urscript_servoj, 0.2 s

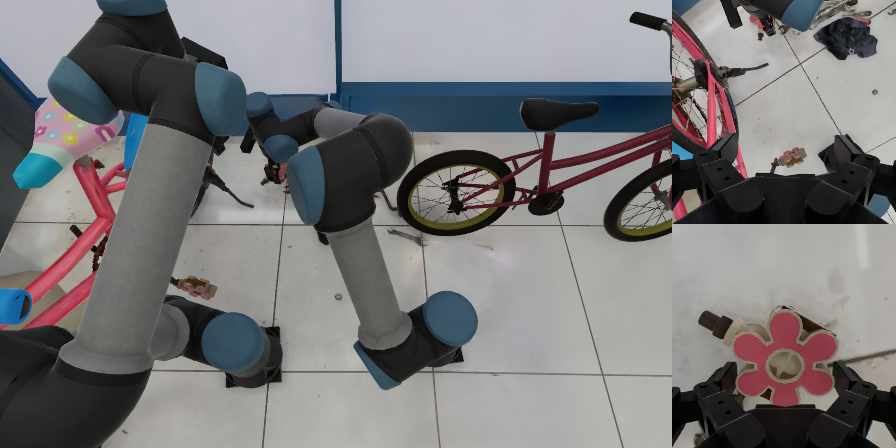R joints -157 -52 89 -124 -94 -47, 564 133 24, -3 -8 -100, 94 -34 1, 83. L joints -203 -113 91 -69 -90 17, 333 233 470, 1 0 -100, -64 -76 -1, 85. Camera -178 18 1054, 46 -3 -89, -10 -99 -2
servoj([-2.7423, -0.9026, 1.5556, -2.1683, -1.6396, -0.8208]) # right
rq_move(5) # right
servoj([-3.5499, -1.9673, 1.5931, -1.2088, -1.5635, 0.2903]) # left
rq_move(0) # left

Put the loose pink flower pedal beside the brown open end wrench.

servoj([-2.7395, -0.8960, 1.5539, -2.1650, -1.6363, -0.8182]) # right
rq_move(0) # right
